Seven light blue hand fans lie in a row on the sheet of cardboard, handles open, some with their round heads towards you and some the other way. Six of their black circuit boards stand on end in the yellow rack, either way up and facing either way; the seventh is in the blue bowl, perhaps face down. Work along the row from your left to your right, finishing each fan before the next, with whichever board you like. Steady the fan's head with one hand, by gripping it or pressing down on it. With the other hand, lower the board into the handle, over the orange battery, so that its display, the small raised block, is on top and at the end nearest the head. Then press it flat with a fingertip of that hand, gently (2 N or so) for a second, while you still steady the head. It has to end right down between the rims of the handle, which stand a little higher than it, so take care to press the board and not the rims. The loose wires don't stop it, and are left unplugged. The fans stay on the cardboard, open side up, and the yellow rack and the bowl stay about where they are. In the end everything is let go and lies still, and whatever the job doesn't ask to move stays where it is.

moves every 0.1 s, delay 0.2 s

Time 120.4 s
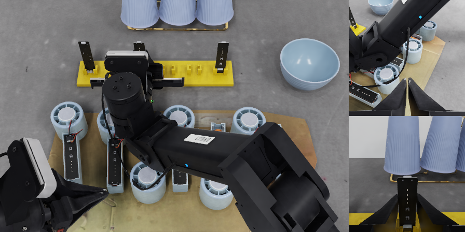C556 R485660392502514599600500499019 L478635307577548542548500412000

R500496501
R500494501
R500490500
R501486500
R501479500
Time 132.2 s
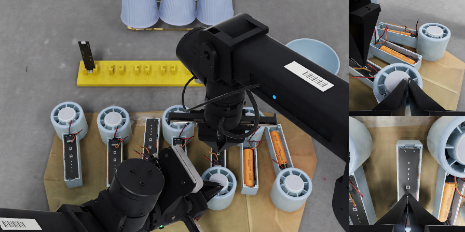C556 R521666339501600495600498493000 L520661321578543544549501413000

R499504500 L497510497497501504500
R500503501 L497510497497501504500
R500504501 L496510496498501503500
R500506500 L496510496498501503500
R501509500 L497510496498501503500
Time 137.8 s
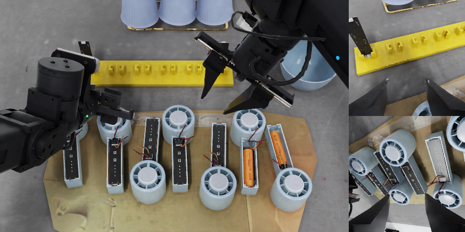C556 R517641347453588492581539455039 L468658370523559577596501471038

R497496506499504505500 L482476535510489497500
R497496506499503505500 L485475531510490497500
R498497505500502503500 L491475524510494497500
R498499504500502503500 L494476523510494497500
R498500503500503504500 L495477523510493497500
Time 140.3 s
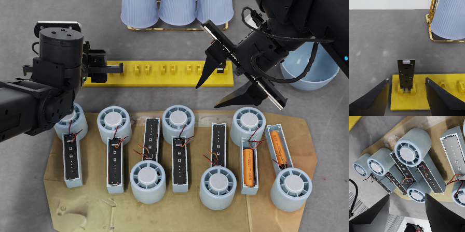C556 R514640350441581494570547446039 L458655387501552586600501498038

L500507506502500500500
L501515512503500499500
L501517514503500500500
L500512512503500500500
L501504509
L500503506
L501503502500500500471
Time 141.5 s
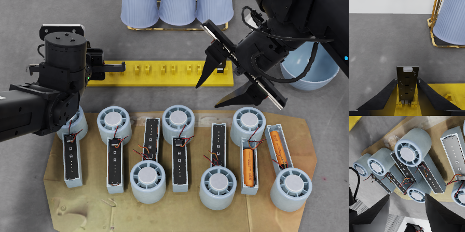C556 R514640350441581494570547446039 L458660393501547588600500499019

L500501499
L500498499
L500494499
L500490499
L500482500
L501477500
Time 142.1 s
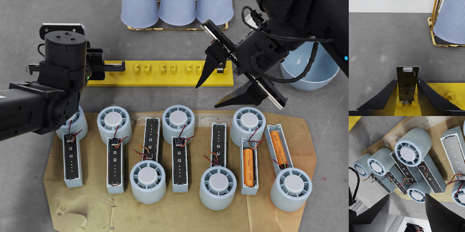C556 R514640350441581494570547446039 L458659393501548588600501499019

L501484500
L500493500
hold
L500498500
L500497500
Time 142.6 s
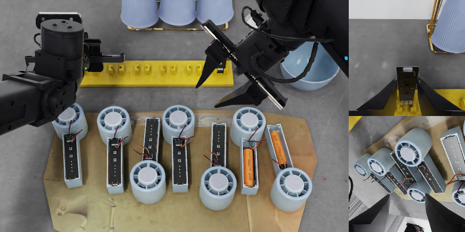C556 R514640350441581494570547446039 L458654393501548588600500499019

L500497500
L501497500
L501497500
L500498500
hold
hold
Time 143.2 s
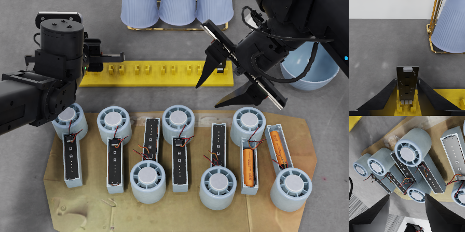C556 R514640350441581494570547446039 L458653393501548588600500499019

hold
L506495495505506503490
L512490491510512505490
L521487484513514506490
L528487479513514506490
L524490482510511505490
L525492481509510505490
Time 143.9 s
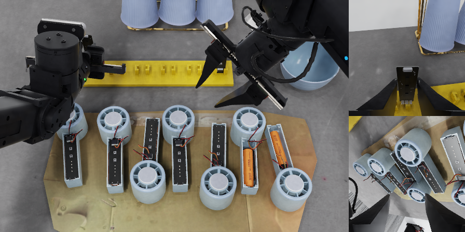C556 R514640350441581494570547446039 L464650387511537592599507485019

L525493477508508505490
L529493474509509505490
L518494484506506503490
L517495484506505503490
L521496479507506504490
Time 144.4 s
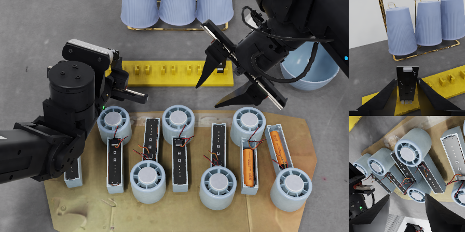C556 R514640350441581494570547446039 L476647377524527593595515472019

L528496473508508504490
L519496483506505503490
L516495484506504503490
L520495479506505504490
L527496473507507504490
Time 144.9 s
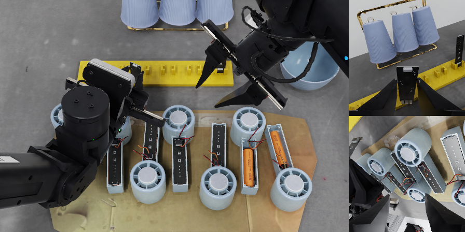C556 R514640350441581494570547446039 L485645368531519593591521465020

L518496482505505503490
L516497484506505503490
L520495479507506504490
L528495473508508504490
L518497482506505503490
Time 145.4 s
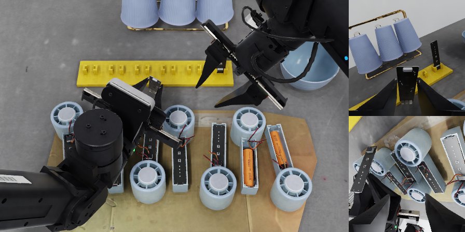C556 R514640350441581494570547446039 L496643358541512590586529457020

L513496486506505503490
L514498486506505504490
L518498484506507505490
L516498486506506504490
L511499489504504503490
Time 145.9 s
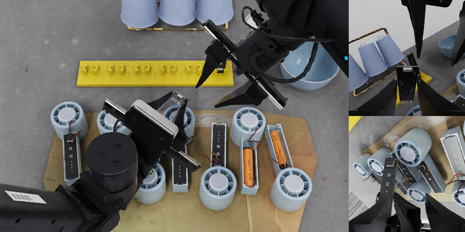C556 R514640350441581494570547446039 L506641349550505586579537451020

L509499491504505503490
L508499493505505504490
L507499494505506503490
L507499495504505503490
L507499495504505503490
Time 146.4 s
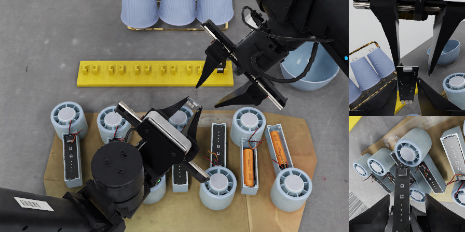C556 R514640350441581494570547446039 L510639346557501582574543449020

L506499495504505503490
L506499496503504503490
L503501498502502502490
L501502499
L501502499
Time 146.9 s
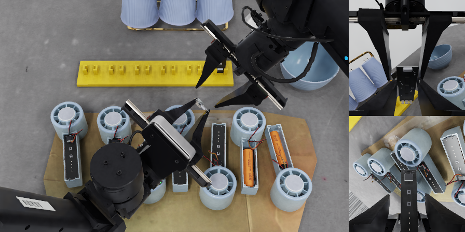C556 R514640350441581494570547446039 L512638345562498579570548447020

L501502499
L501502499
L501502499
hold
hold
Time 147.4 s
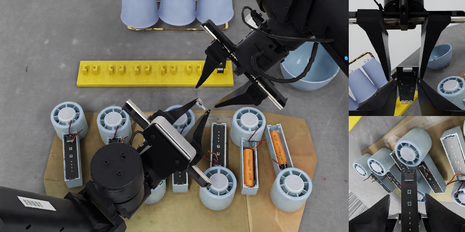C556 R514640350441581494570547446039 L513638344562498579569549447020

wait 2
R499505500
R498508500
R497510500
R497506500
R496505500
R495506500501499500500
R495507499
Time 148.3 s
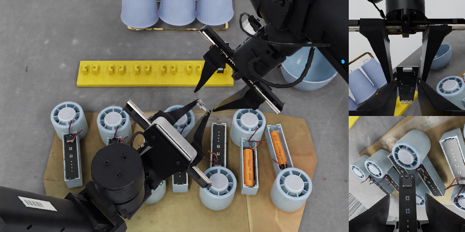C556 R514643350441581494570547446039 L513638344562499579569549447020

R496505500
R498504500
R498504500
R499503500500500499471
R499502500500499499471
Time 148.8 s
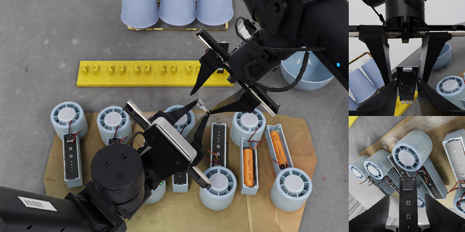C556 R512645350441581494570548447039 L513638344562499579569549447020

R500502500500500499483
R499502500500500500491
R499503500500500500491
R499502500500500500491
hold
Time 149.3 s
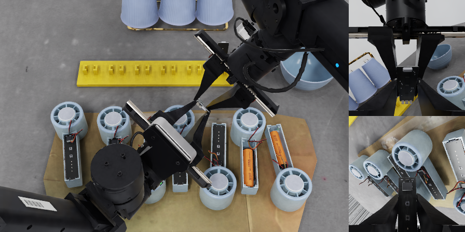C556 R512645350441581494570548447019 L513638344562498579569549447020

hold
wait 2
L500499499500501500520
L500499499500501500520
L498499498500500500514
L495500498
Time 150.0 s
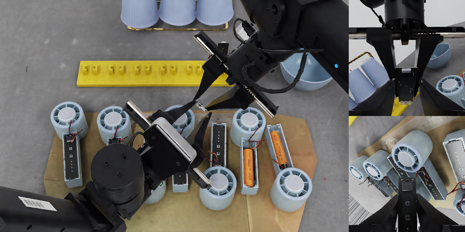C556 R512645350441581495570548447019 L513638344563499578568549445036

R503498500 L491500492
R504497500 L487499487
R510496499506499496490 L490498489496505501461
R514495499513498492490 L494498494492511503461
R521494498518498490490 L503502500488516505476
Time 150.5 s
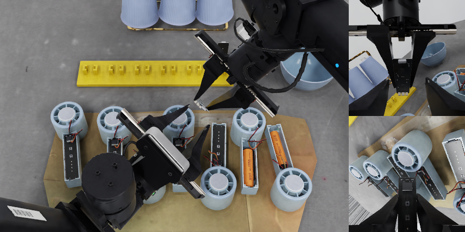C556 R513645350443582495571547447019 L510638340565501576566549443024

R524496497520498491490 L510506503486517506495
R528499496520498490490 L516507508485517507500
R530499497520498490490 L519508512486517507500
R528499496520497490490 L522512515486517507500
R526500495520497490490 L524515516486517507500
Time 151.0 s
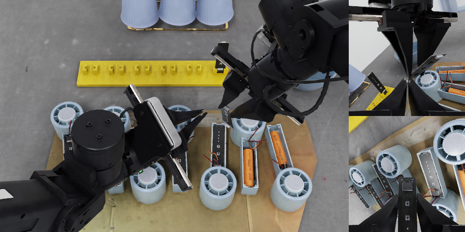C556 R525645346456588517580547462019 L515638343581519555545540420000

R521501495520497490490 L525517516486518507500
R517502496520498490490 L525518516486518507500
R511504497520498490490 L523521515486517507500
R507504498520498491490 L520522513487517507500
R503500502514498494490 L511516507491511505500
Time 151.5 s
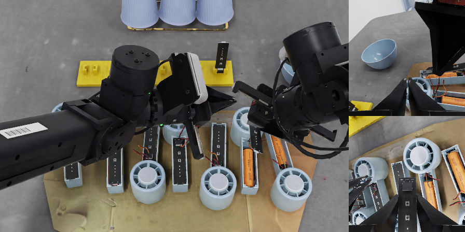C556 R535648340470587540588541477019 L528644352590536525516525404000

R500501504514498494490 L507516504491510504500
R498504503515498493490 L510514507492511504500
R498503502513499494490 L507513505493510504500
R497502505513499495490 L503514502493509504500
R497503505514499494490 L503511501493509503500
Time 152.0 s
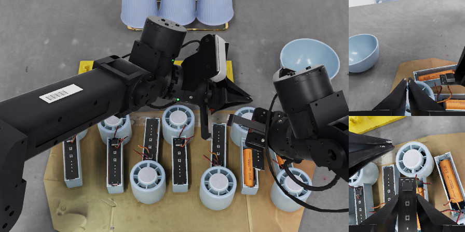C556 R535653339478580557593534488019 L535651356590544501496511401000

R496504504513499494490 L501512501493508503500
R498499505510500497490 L500510500495505503500
R498498505509500497490 L499507499496504502500
R498500504509499496490 L499505500497504501500
R498502504510499496490 L499506500496505502500
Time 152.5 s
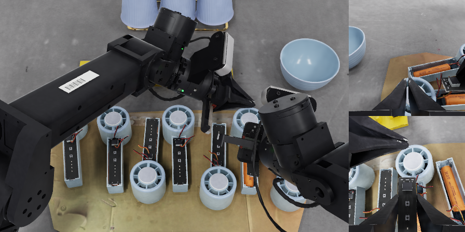C556 R534656340483573566596528493019 L536654356588547490487504401000

R498502505510499496490 L498507500496505502500
R498500504509499497490 L497507499496504502500
R499497504506500498490 L497505499497502501500
R500496503503500499490 L498503499
R500496502 L498502500
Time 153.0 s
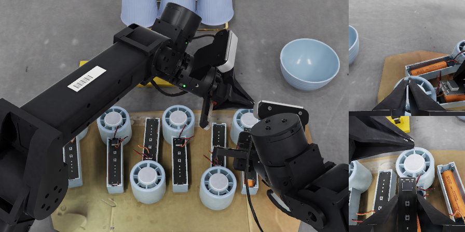C556 R533658340486566574597523497019 L536656356586548483481499402000

R499497502 L499501500
R499497502 L499502501
R500497502 L499502501
R500497501
R500498501
